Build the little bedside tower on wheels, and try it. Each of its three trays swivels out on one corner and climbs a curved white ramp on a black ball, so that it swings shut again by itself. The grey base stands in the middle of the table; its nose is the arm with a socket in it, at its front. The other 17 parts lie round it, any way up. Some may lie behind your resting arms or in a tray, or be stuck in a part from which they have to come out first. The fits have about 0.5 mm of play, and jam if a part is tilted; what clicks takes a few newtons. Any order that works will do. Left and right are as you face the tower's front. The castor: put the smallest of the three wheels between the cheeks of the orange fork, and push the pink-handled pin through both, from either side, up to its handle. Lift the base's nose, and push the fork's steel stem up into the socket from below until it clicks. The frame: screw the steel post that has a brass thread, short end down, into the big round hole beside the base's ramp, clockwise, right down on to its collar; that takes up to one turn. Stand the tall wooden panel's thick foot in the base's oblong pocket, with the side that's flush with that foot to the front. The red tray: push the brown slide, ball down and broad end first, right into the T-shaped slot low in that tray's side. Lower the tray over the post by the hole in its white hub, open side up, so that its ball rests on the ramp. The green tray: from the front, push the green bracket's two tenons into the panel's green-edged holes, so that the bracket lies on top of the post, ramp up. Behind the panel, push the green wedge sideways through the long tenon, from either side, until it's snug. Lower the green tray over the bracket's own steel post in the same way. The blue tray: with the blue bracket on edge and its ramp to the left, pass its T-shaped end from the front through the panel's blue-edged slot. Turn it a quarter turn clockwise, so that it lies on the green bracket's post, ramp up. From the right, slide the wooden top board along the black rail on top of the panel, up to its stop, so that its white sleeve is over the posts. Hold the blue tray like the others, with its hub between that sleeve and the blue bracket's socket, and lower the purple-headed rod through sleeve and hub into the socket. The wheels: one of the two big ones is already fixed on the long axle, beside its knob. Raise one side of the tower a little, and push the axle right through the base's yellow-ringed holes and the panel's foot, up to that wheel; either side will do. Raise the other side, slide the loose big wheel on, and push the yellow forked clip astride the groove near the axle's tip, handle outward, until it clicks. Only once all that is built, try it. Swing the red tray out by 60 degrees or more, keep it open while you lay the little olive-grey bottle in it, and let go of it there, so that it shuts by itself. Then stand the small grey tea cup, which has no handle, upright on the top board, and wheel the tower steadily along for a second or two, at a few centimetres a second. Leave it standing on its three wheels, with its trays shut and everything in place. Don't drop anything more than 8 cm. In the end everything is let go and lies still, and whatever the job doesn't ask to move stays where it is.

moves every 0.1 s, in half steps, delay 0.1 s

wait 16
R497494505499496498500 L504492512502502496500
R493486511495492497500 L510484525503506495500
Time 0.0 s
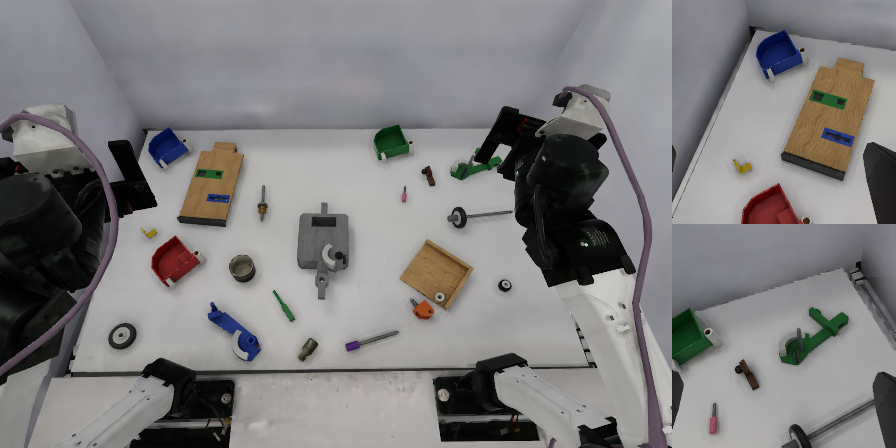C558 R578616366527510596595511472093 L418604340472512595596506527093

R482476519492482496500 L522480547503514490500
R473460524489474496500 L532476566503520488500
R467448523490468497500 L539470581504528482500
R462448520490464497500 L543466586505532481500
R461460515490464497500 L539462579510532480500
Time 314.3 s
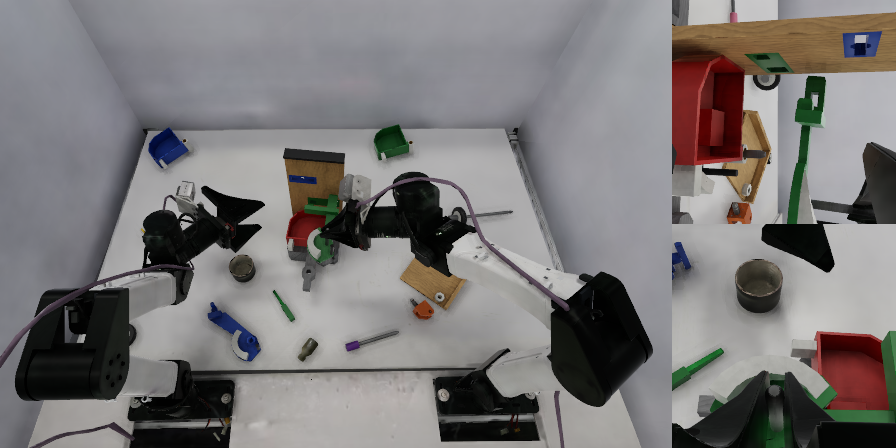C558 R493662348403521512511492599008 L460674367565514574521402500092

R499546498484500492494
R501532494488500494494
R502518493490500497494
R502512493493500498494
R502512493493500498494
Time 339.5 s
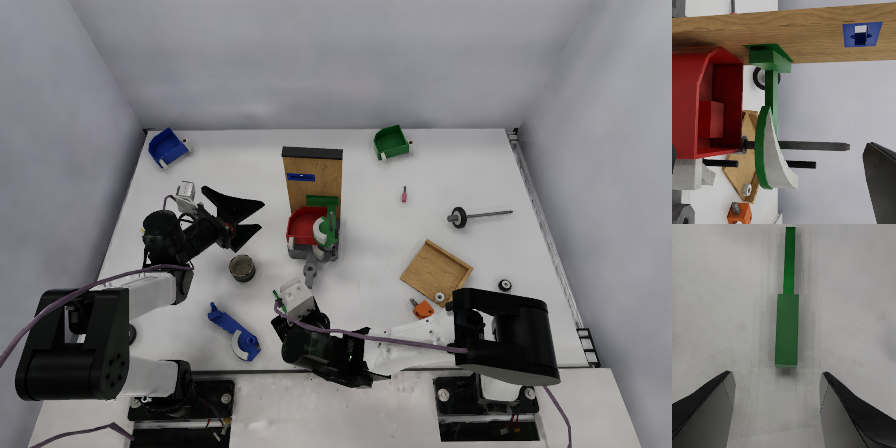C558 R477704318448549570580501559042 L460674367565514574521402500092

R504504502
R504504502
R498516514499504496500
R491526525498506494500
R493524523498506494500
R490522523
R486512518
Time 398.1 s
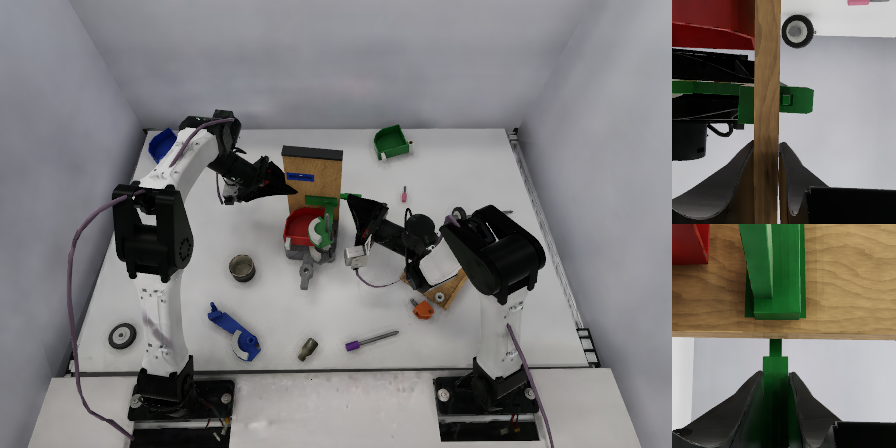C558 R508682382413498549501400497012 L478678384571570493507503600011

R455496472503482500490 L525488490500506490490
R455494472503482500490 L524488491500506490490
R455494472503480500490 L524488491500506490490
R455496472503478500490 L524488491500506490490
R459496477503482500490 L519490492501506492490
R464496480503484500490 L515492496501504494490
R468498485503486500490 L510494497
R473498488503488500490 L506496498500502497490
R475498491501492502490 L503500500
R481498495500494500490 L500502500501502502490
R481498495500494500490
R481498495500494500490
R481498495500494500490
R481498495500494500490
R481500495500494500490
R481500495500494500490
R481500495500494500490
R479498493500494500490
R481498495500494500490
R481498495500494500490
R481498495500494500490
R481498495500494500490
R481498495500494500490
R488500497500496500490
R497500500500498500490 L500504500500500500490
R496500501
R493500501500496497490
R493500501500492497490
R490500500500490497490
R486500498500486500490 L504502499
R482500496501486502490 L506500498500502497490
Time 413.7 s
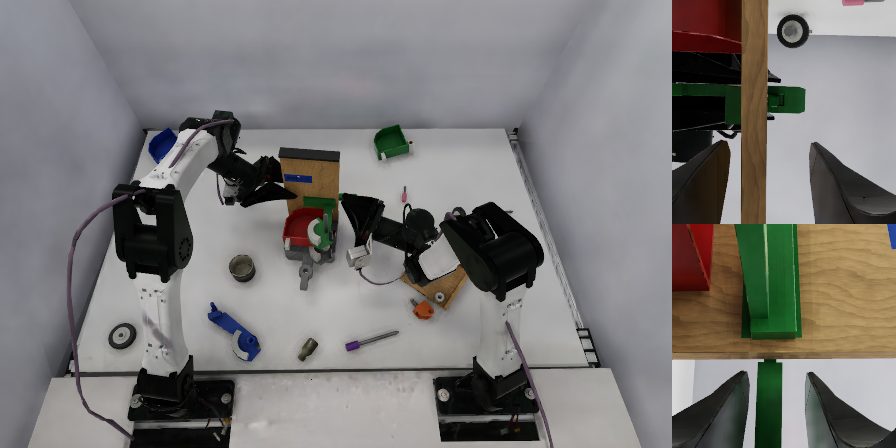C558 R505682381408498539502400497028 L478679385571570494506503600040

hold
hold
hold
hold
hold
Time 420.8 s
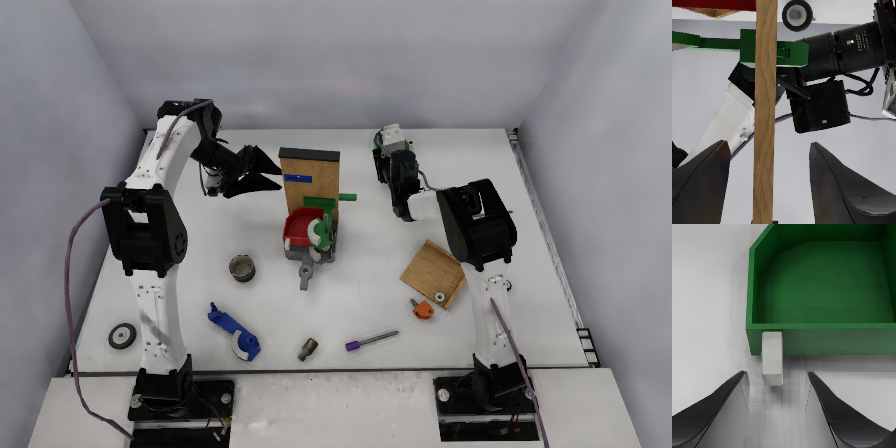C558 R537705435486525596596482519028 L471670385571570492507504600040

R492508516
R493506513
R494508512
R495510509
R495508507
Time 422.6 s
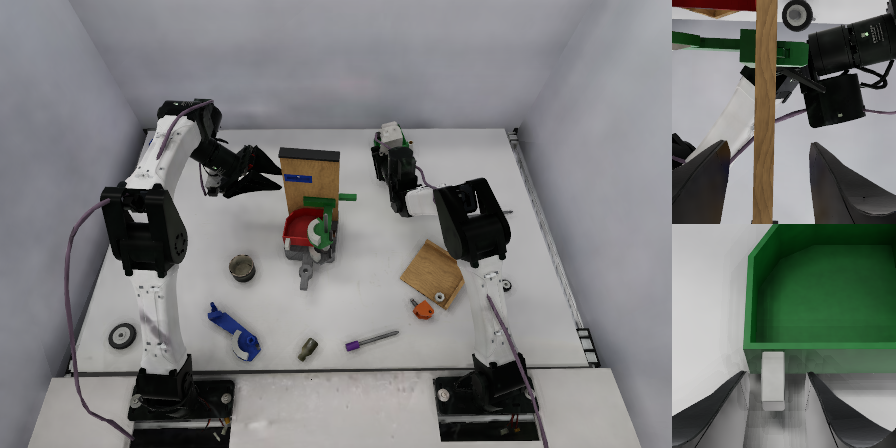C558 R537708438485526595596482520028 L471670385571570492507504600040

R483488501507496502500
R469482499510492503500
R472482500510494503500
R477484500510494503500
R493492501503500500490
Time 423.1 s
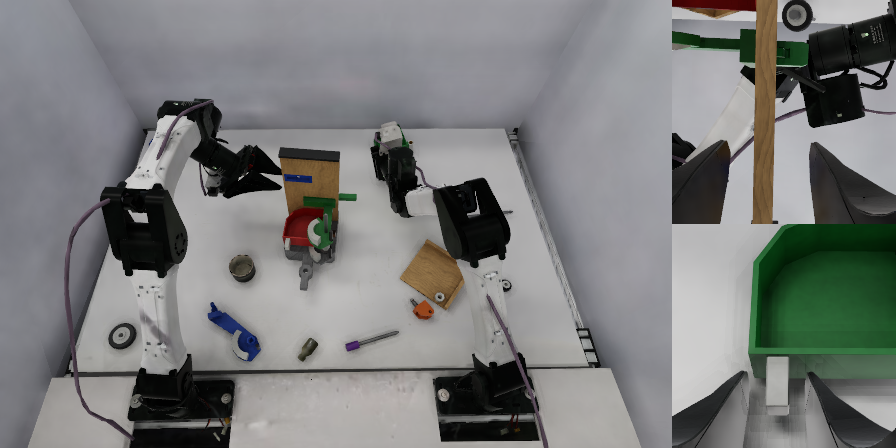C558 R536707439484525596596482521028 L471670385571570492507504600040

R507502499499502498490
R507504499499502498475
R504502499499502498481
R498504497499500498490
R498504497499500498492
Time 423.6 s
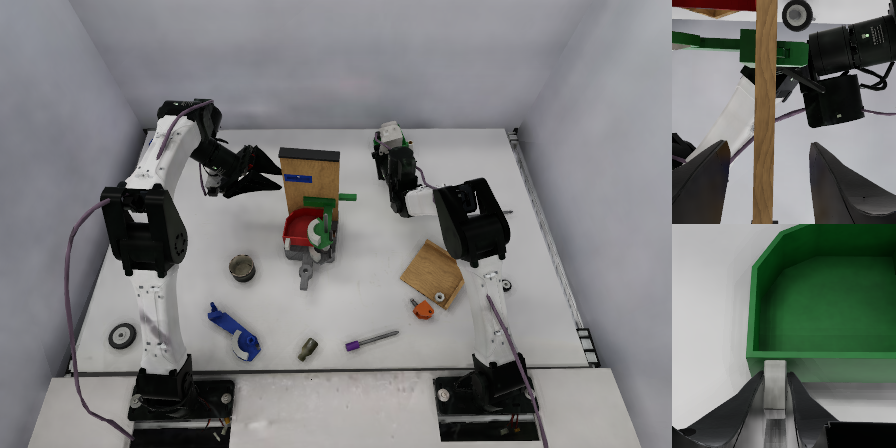C558 R536707439484524596596482521010 L471670385571570492507504600040

R498502497499500498492
R498504497499500498492
R486466496503498500492
R475430494507494502492
R486416496507496502492
R506402501506500501492
R508386501508500501492
R501374502511500501492
R499380506515500503492
R499394506515500503492
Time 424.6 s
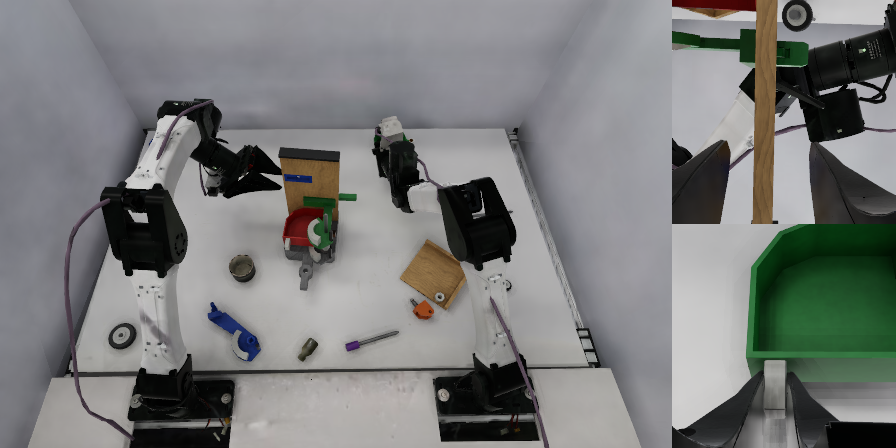C558 R536702438484528595596482522010 L471670385571570492507504600040

R499420506512500503492
R502438503510500503492
R502444503508502501492
R502446506508502501492
R502450506508502501492
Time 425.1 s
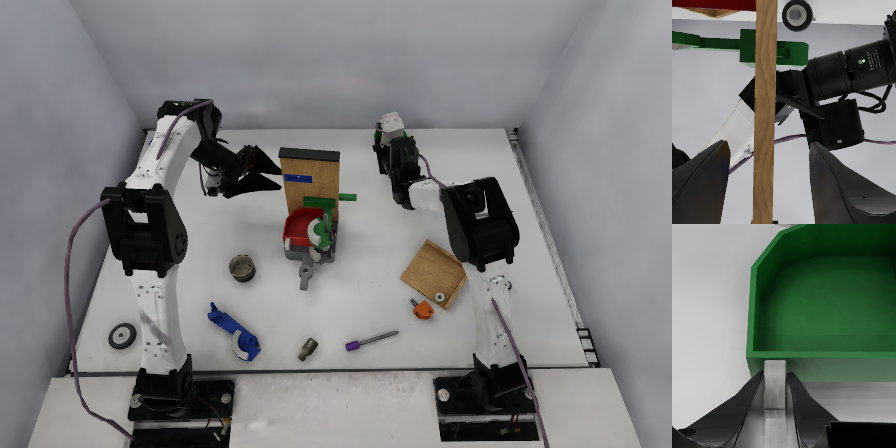C558 R536701438483529594596482522010 L471670385571570492507504600040

R502454506508502501492
R502454506510502503492
R501452507510502503492
R501452507510502503492
R501452507510502503492
R501452507511502501492
R501452507511502501492
R501452507510502503492
R501452507511502501492
R501452507510502503492
R502454506510502503492
R502454506510502503492
R502454506510502503492
R502454506510502503492
R502454506510502503492
R502456506510502503492
R502456506510502503492
R501460504508502501492
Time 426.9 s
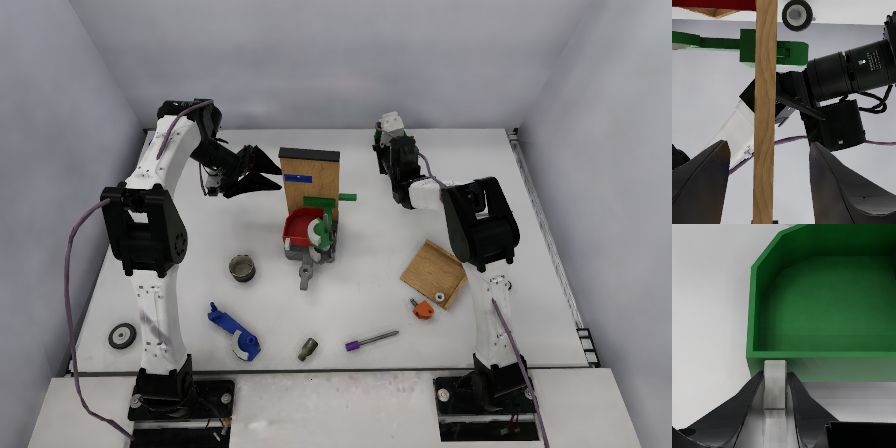C558 R536700438484529594596482522010 L471670385571570492507504600040

R501466504508502501492
R501472504506502501492
R501474504506502501492
R501474504506502501492
R502476503506502501492
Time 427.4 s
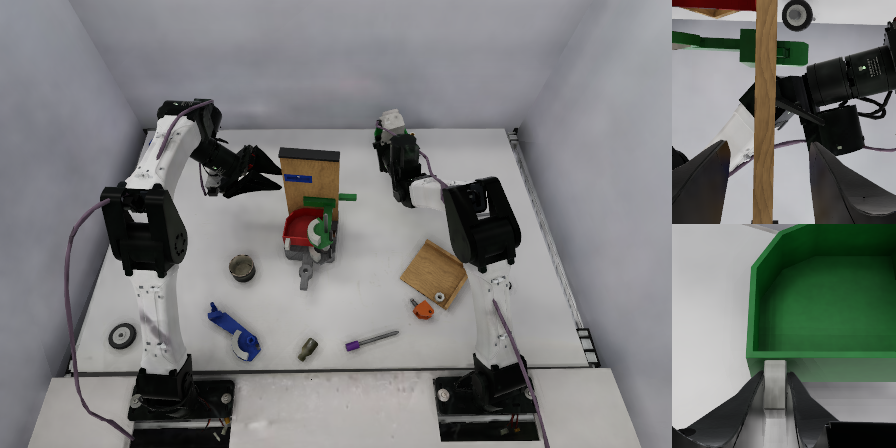C558 R536698438483528595596482522010 L471670385571570492507504600040

R502478503
R501478502
R501478502
R501478502
R501478502
R501478502
R501480502
R501484502
R500492500
hold
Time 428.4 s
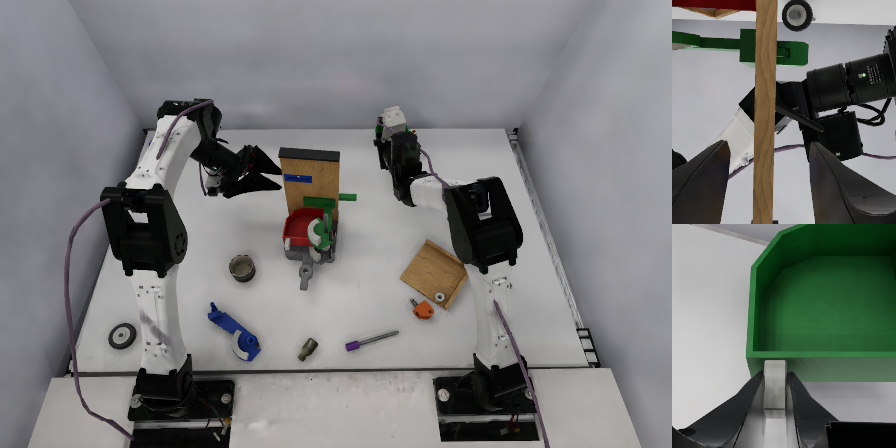C558 R536695438484526595596482521010 L471670385571570492507504600040

hold
hold
R493490495 L490496490515504496518
R487478490 L481490479528510491518
R477452480500504500492 L473484473540514486530
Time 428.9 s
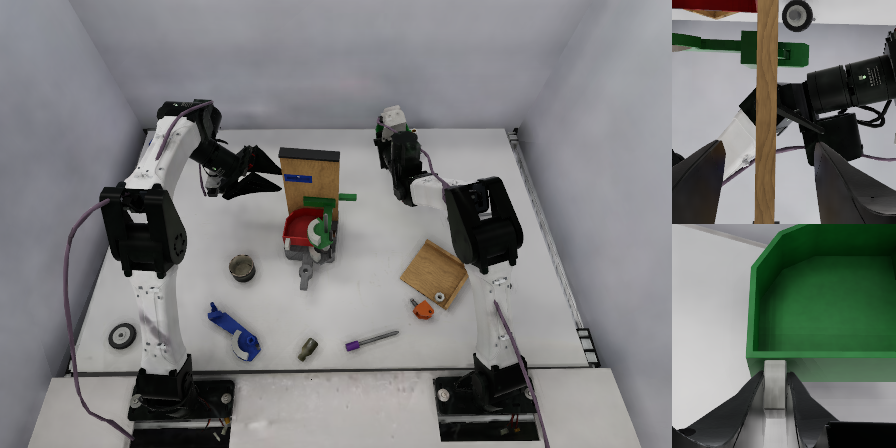C558 R536695438485526595596482520010 L470671383571570493507503600051

R468434472497506500492 L474474477549516482518
R466448470494504499492 L486478488543516484512
R460452463492504499492 L493486491538516483519
R465460459489506499492 L495490494536516484518
R471462454485508497492 L492492486535516483513
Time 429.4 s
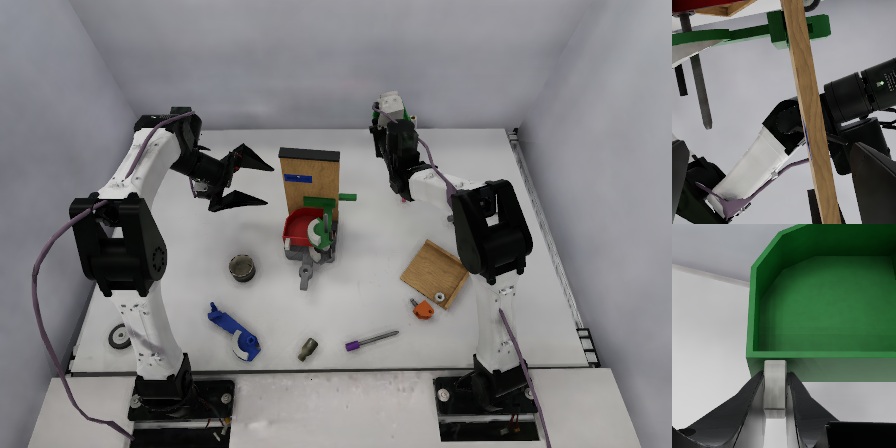C558 R532679435487521597597482517010 L465667378575566503513481597086

R477470462488506497492 L493488491529514485500
R478462459489506496492 L493482491533514484500
R480460455490508497492 L493484488533514484500
R479458448488510497492 L491486482535516483500
R480468455488508497492 L493486488529514485500
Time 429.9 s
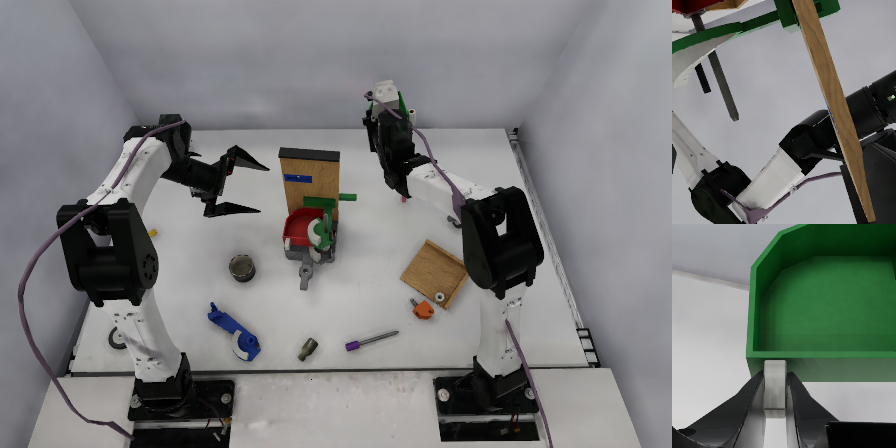C558 R528669429490522597597482514010 L462667376578562508516467593092

R482464451489506496492 L494484489532514485500
R488466446489508496492 L493486485533514484500
R490468439488508494492 L490488480535516483500
R490480449488508494492 L492486486529514485500
R492478445488508494492 L491484489530514484500
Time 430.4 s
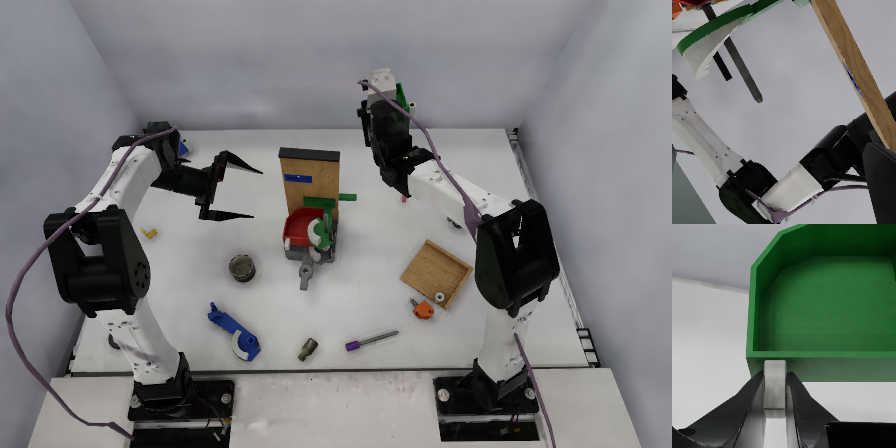C558 R525654419494522597598482510010 L459665372583555513520451585092

R495480442488508494492 L493486485532514482500
R498476436487508493492 L491486479535516483500
R498482446488506494492 L493484485530514484500
R500478442488508494492 L498486494523510487500
R503480439488508494492 L503492498514508489500
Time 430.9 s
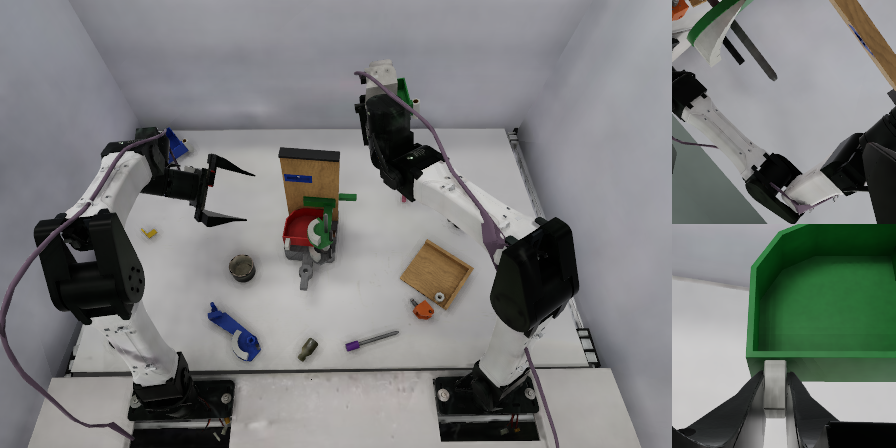C558 R523642409497521598598482507010 L456663369586548515521438576092

R504482431487508493492 L505496496508506491500
R503494442488506491492 L504496499507504492500
R499492440488504491492 L504496499505504491500
R493496437488502491492 L504496499504504492500
R485504433485500491492 L504496499505504491500
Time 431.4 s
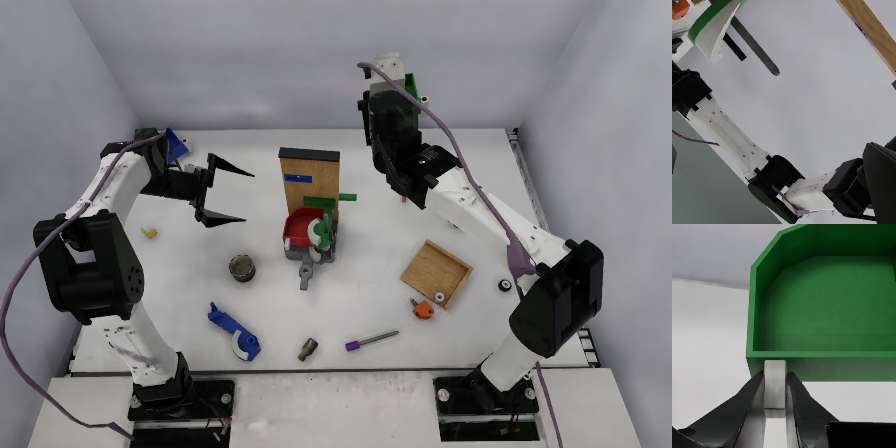C558 R524632398500520598598483504010 L456663369587547515522436573092

R467506426488494491492 L504496499504504492500
R459508425489490493492 L503496500504502492500
R449514426489488493492 L504496502504502492500
R462530449487490490492 L504496502504502492500
R460544450486488488492 L504496502504502492500
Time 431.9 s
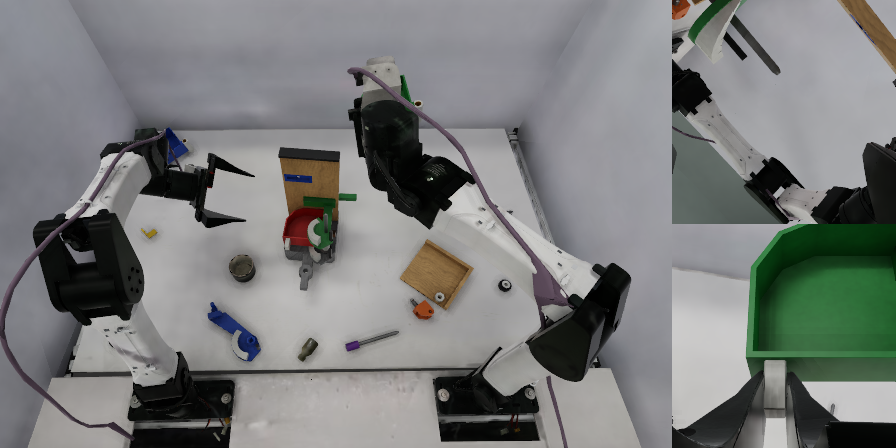C558 R517623384493518598598485510010 L456663369587547515522435573092

R456552448486486488492 L504496502504502492500
R444552435486482488492 L503496500504502492500
R449556441486484488492 L504496502502502493500
R450558440486482488492 L504494502502502493500
R454562439484482487492 L504494502502502493500
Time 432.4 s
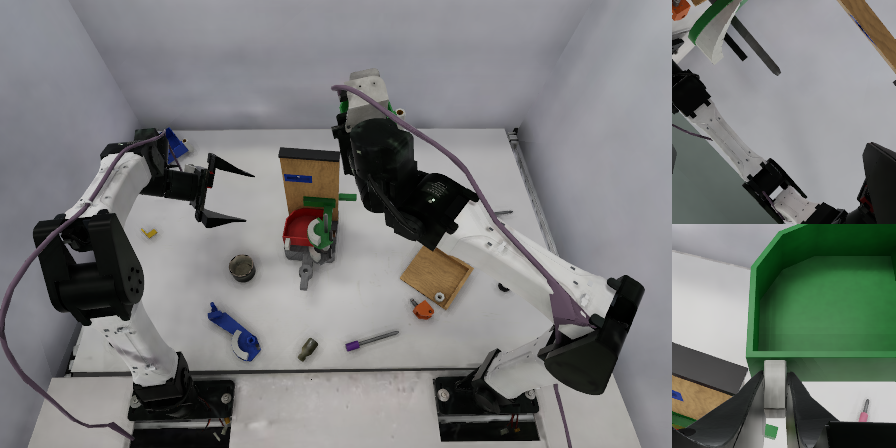C558 R508620373481517597597487521010 L456663369587547516522435573092

R447564430486480486492 L504494502502502493500
R453562440486482486492 L504494502502502493500
R456562438486482486492 L504494502502502493500
R460564437488482484492 L504496502502502493500
R455564423488478484492 L503498500502502493500
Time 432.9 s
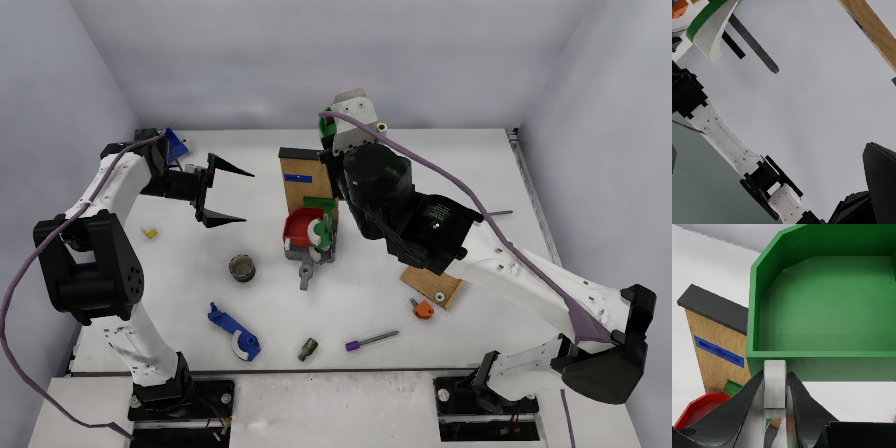C558 R500619361469516594594490533010 L457662369587546516521435573092

R458564434488480484492
R464562434488480484492
R465564433489480483492 L501504502
R461568419489476483492 L501504502
R464568432490480480492 L501506502
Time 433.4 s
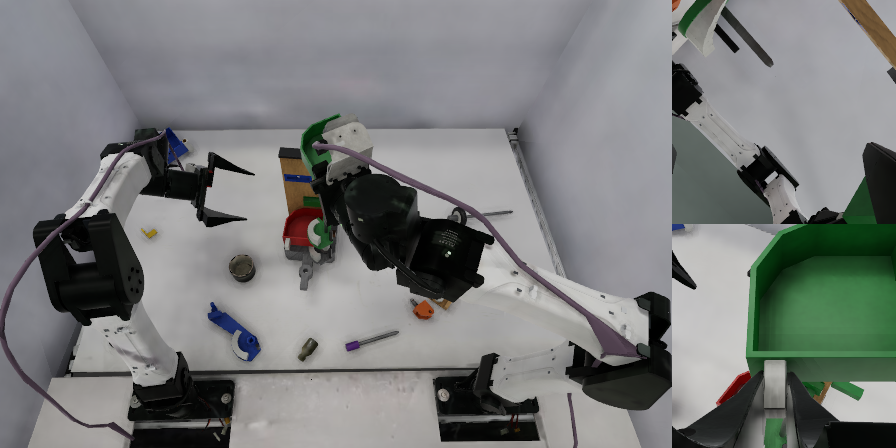C558 R494618347456515588589492546010 L457661369588544516520434572092

R460578437489482483492 L500506503
R457590442489482486492 L498506501
R446616467487488487492 L500506500
R436624490488494491492 L500506500
R445604511489500493492 L500506500
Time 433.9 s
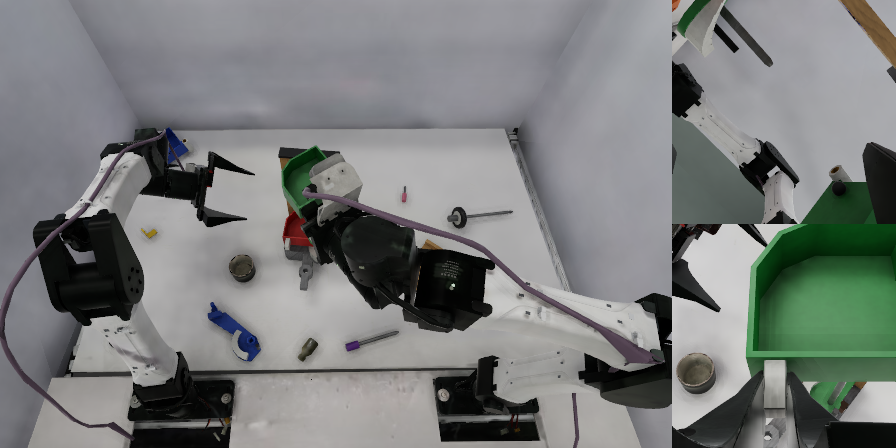C558 R489624335445517582582493556010 L457661369589544516520433572092

R445610528491504495492 L500506500
R453616540491506495492 L501506502
R459620548489508496492 L500506500
R460618547489508493492 L498506501
R464596528489502493492 L498506501
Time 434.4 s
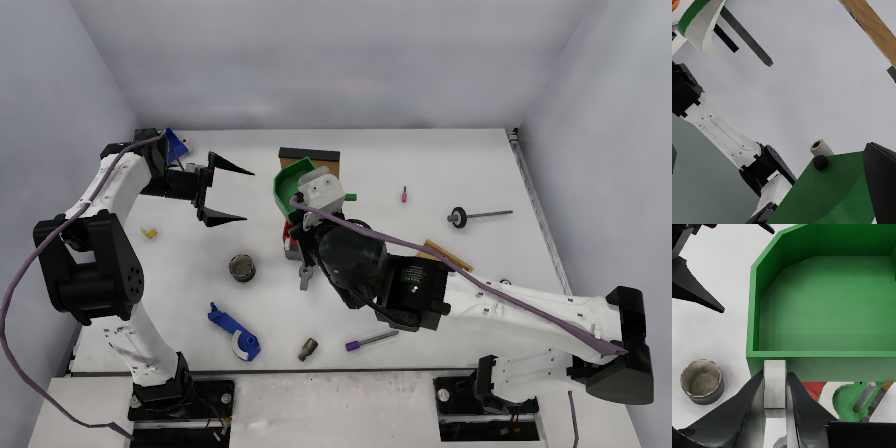C558 R484634340449517584585498552010 L457661369589544516520433571092

R469590519491500492492 L500506503
R474588515491500492492 L500506503
R478592517491500489492 L500506503
R478598517490500487492 L500506503
R480598513490498485492 L500506503
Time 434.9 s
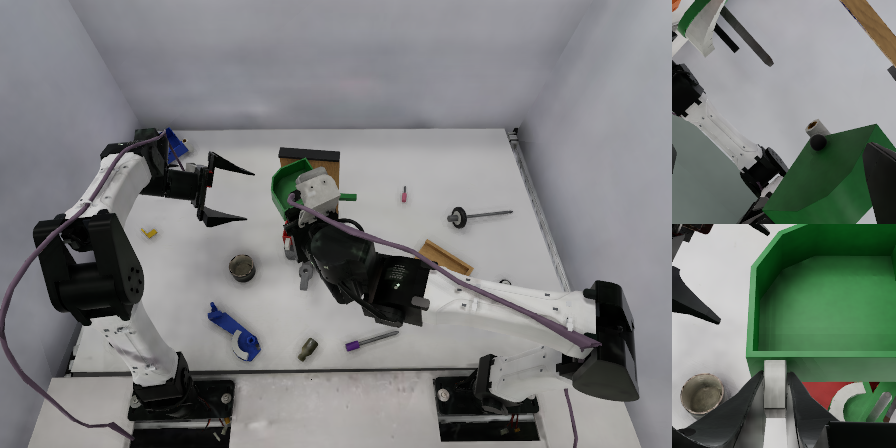C558 R482639344450516585587502550010 L457661369589544516520433571092

R481592512492498486492 L500506503
R480590510492498486492 L498506501
R481590512492498486492 L498506501
R483590511490498485492 L498506501
R483586508490498485492 L498506501
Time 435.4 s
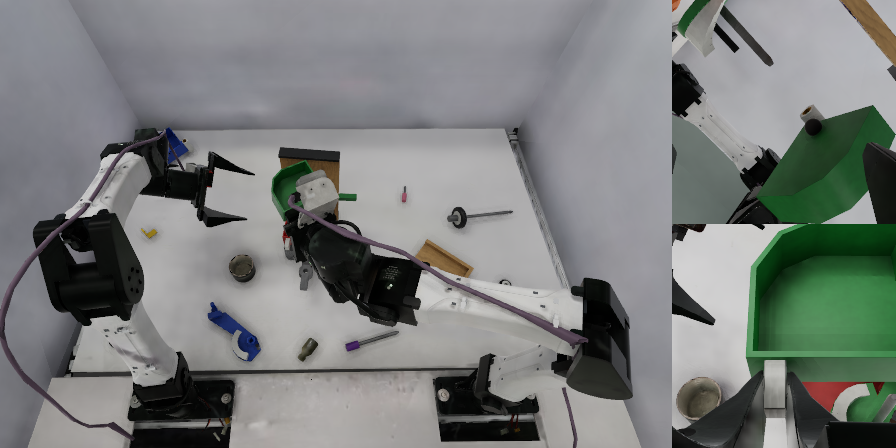C558 R481642345451515586587504549010 L457661369589543516520433571092

R485582504489498483492 L498506501
R484578502489496483492 L501506502
R486580501491496482492 L501506502
R487578503491496482492
R487578503491498482492
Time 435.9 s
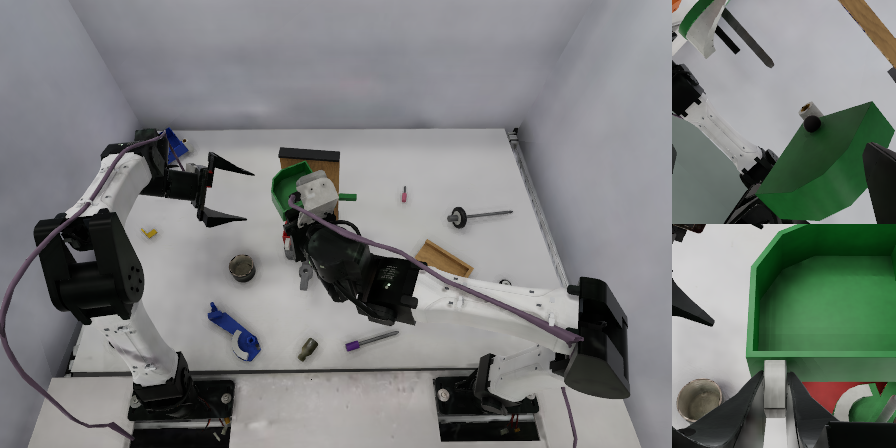C558 R481643346451515586587505549010 L457662369589543516520433571092

R487580503491496482492
R487580503491496482492
R487580503491498482492
R487580503491498482492
R487580503491498482492
R487580503491498482492
R488580501491498482492
R500500500500500500492 L500500500
R500500500
R502490499
R500496500
R498504501
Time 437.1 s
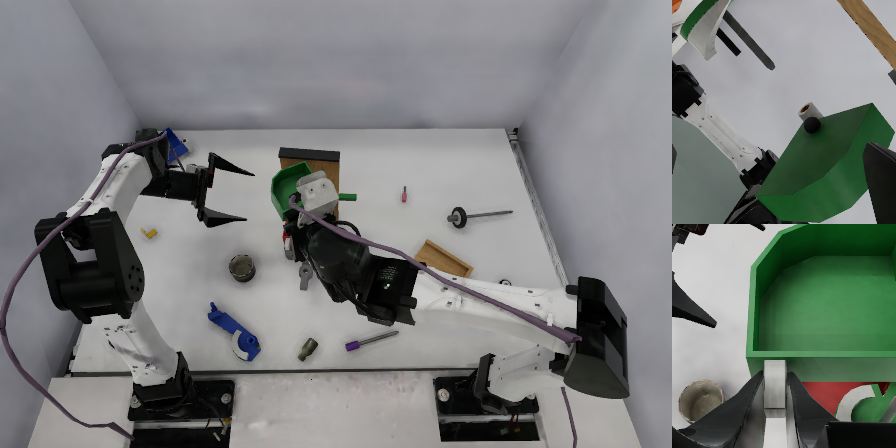C558 R480643346451515586587506549010 L457662369589543515520433572092

R500506500
R500504500
R500504500
R500506500
R500506500
R500506500
R500506500
R500506500
R500506500
R500506500
R500506500
R500504500
R500506500
R500504500
R500504500
R500504500
R500504500
R500504500
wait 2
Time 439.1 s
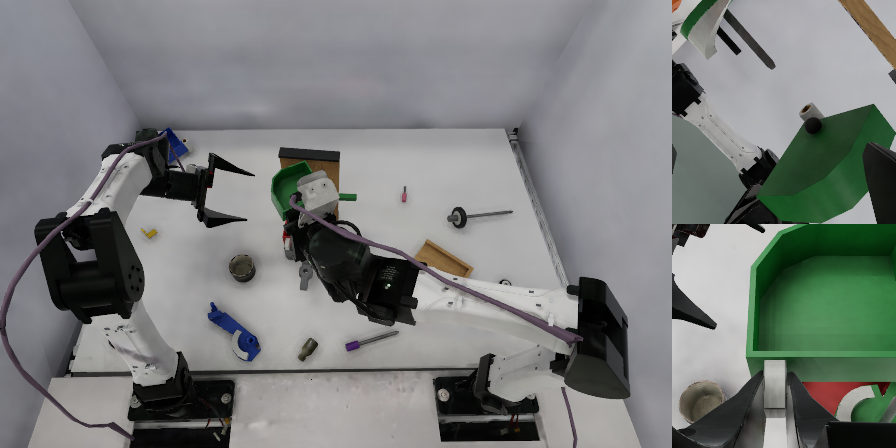C558 R481643346451515586587505549010 L457662369589543515520434572092

hold
hold
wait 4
R495514497498498497492
R493528495497496492492
R492538493496496488492
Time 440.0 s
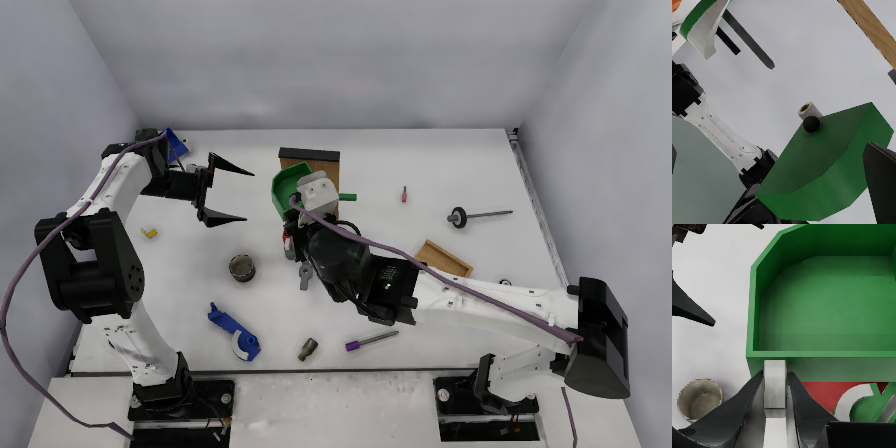C558 R481643346451515586587505549010 L457662369589543515520433572092

R491544492494494487492
R489548493494496487492
R489550499494496487492
R488550501494498489492
R490548503494498489492
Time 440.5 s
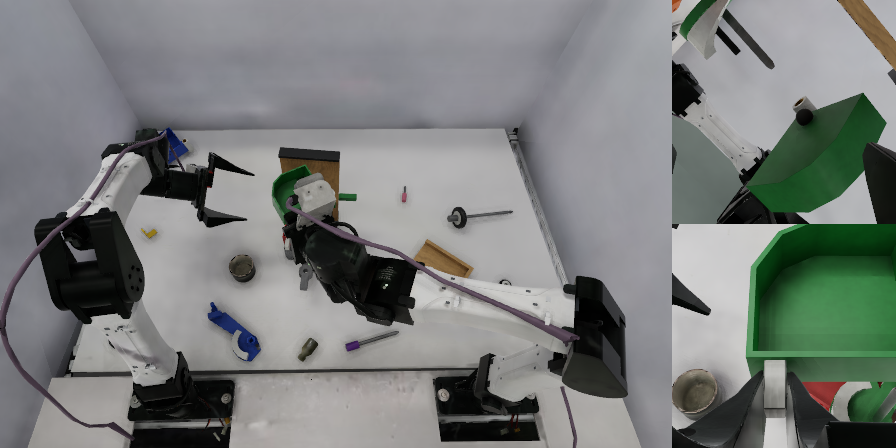C558 R481646346451518586587503549010 L457662369589543515520433572092

R491546502495498491492
R493542501495498491492
R493538501497498492492
R496534501498498494492
R496532501498498494492
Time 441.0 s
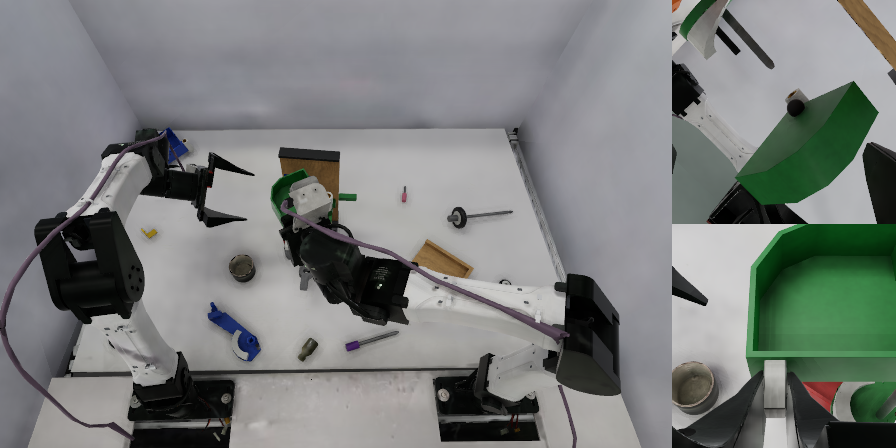C558 R480649346452520585587501549010 L457662369589543515520433572092

R496530501496498495492
R497530500496498495492
R497530500496498495492
R497530500498498494492
R497530500498498494492
R497530500498498494492
R497530500496498495492
R497530500
R497530500
R498528501
R498528501
R498528501
R498528501
R499526498
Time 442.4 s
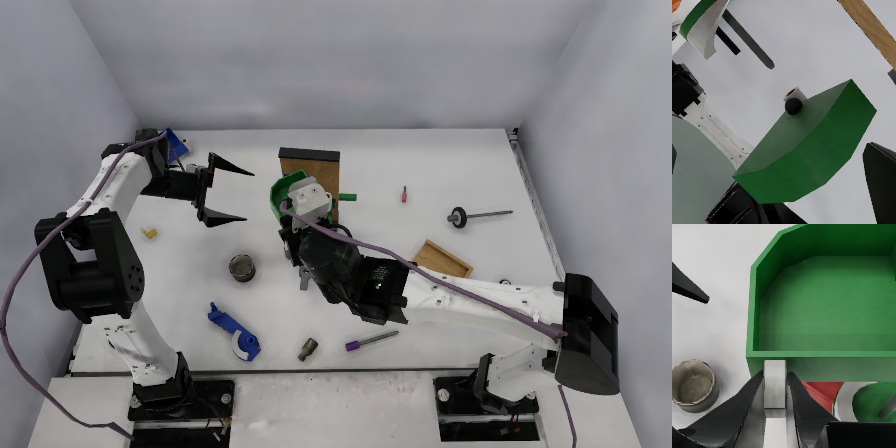C558 R479649346451521585587501550010 L457662369589543515520433572092

R500524500
R502522499
R502520499
R502520499
R502520499
R502520499
R502520499
R500518500
R500514500
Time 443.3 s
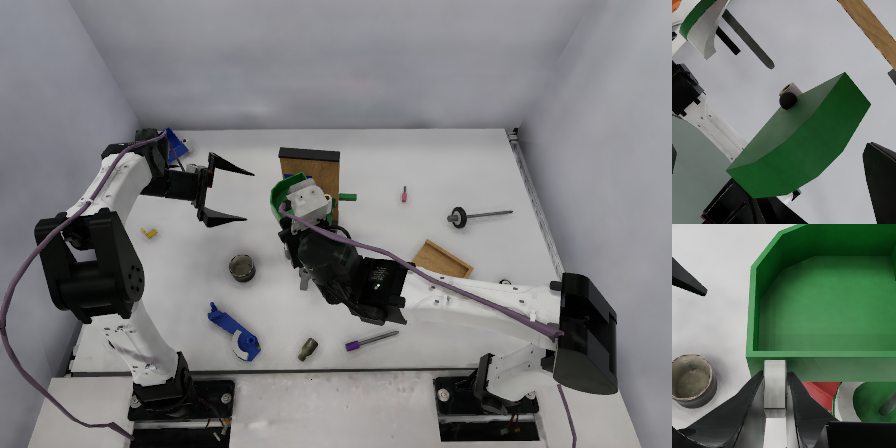C558 R479651346451522585587500550010 L457662369589543515520433572092

R498506501
hold
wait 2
R498504504
R498508507
R495514509498500501492
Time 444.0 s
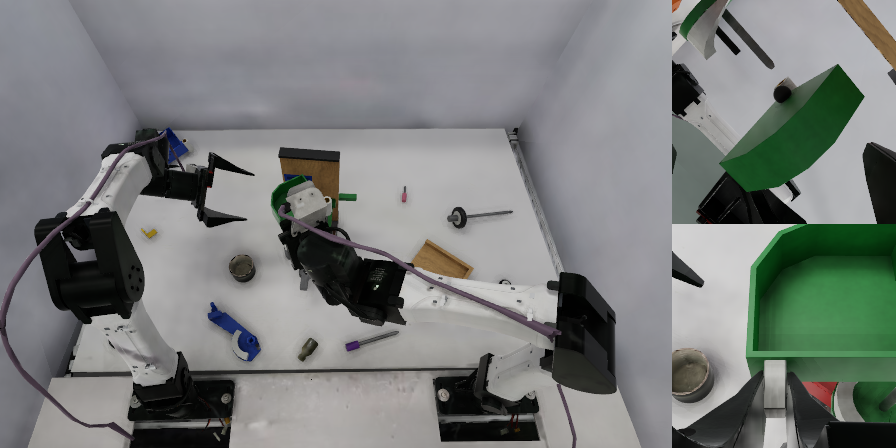C558 R479653346451523584587499550010 L457662369589543515520433572092

R495514509
R495508507
R494500502
R496494501
R496494501
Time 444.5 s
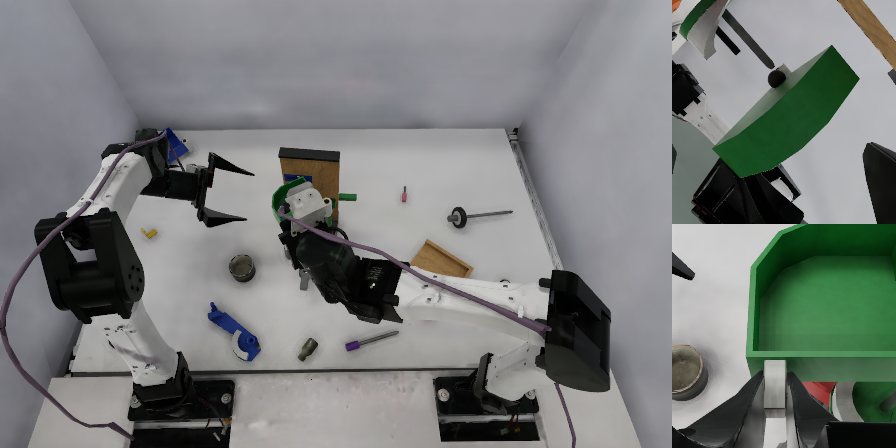C558 R479656348452525584587499550010 L457662369589543515520433572092

R497494500
R497494500
R497494500
R497494500
R497494500
R497494500
R497494500
R497496500
R497496500
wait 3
